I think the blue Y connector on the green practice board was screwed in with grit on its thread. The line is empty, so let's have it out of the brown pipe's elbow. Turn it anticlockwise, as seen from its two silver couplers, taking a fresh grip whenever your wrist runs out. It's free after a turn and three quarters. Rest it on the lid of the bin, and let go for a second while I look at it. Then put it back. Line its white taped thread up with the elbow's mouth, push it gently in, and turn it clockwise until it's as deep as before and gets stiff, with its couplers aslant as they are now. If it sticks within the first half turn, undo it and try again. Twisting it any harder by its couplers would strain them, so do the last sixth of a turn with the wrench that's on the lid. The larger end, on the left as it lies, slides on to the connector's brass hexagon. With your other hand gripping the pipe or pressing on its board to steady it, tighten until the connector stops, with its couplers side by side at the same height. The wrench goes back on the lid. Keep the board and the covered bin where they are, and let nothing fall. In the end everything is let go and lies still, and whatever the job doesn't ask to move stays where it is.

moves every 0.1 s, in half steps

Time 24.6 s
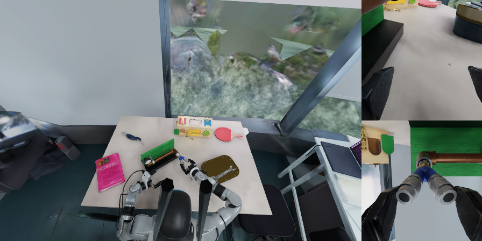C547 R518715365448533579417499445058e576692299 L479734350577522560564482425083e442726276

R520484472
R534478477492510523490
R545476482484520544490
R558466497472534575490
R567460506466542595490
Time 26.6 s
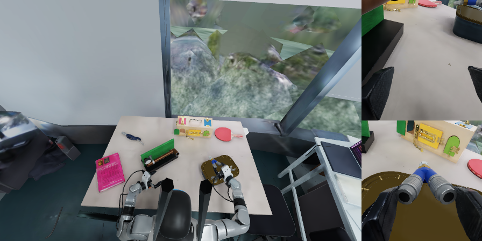C547 R575726365460526588589487544058e582700282 L479734350577522560564482425083e442726276

R539514507486512543490
R522504504494506523490
R514494505499504510490
R506488503
R504488502
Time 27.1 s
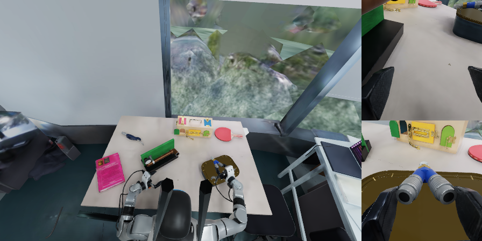C547 R578728365461525588591501540058e581703284 L479734350577522560564482425083e442726276

R504486502
R504486502
R504490502
R502490502
R502494502
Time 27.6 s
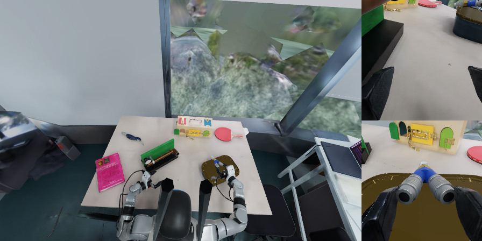C547 R579727366461524589592502540058e581702284 L479734350577522560564482425083e442726276

hold
hold
hold
hold
R494510501506500503507
R490518501510500505500
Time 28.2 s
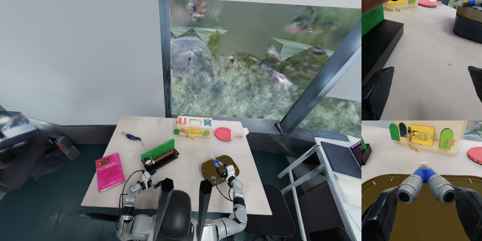C547 R578727366460522589592503540058e581703284 L479734350577522560564482425083e442726276

R494524499502500500500
R502526496491500493500
R501526494487498491500
R499526494485498491500
R499528492481498492500
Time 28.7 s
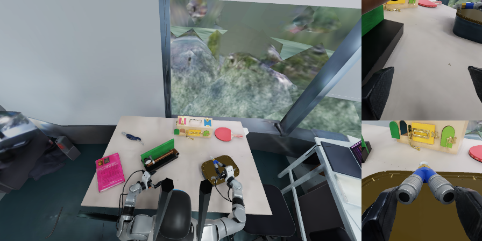C547 R578729366460524589591502541058e580704285 L479734350577522560564482425083e442726276

R499532492481500492500
R499538490481500494500
R499538490483500493500
R499532492488498495500
R497526492490498497500
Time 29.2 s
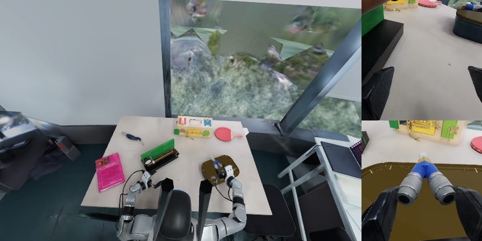C547 R578732366461531587591501540058e580703285 L479734350577522560564482425083e442726276

R497524492492500499515
R497522492492500499515
R497518494494500499510
R499518494494500499500
R499514494
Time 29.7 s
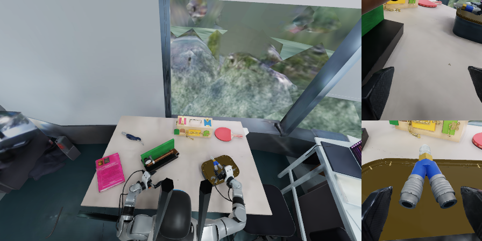C547 R578734365461533586592502540073e580703285 L479734350577522560564482425083e442726276

R500512496
R498506498
R498504498
R498504498
hold
